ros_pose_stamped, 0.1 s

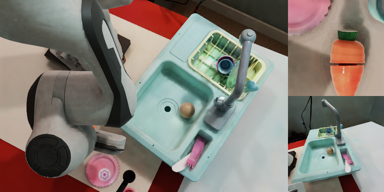R 118 -223 117, -13 26 -96, -96 -27 6, 55. Camera 300 -257 828, -14 25 -96, 87 49 0
pose: {position: {x: 0.1185, y: -0.2235, z: 0.1171}, orientation: {x: -0.787, y: 0.599, z: 0.132, w: 0.065}}
gripper: {position: 0.0545}

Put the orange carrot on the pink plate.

pose: {position: {x: 0.1086, y: -0.2338, z: 0.0730}, orientation: {x: -0.792, y: 0.604, z: 0.086, w: 0.040}}
gripper: {position: 0.0544}
